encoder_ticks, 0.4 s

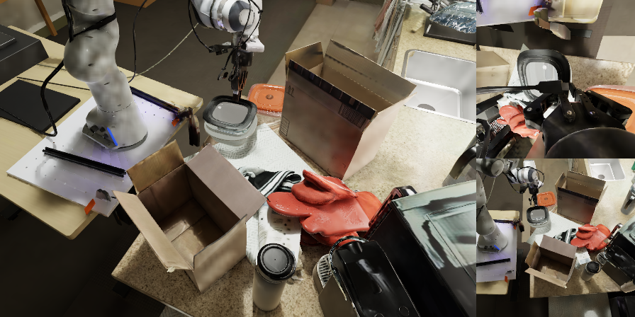R joints 28 13 22 -139 -30 129 70, 299 271 124, 3 -42 -91, -6 90 -42, 23. Camera 652 -551 845, -25 59 -77, 92 39 0
2367,2196,2296,470,1711,3518,2846,23

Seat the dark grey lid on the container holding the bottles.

2368,2201,2288,455,1684,3553,2872,0
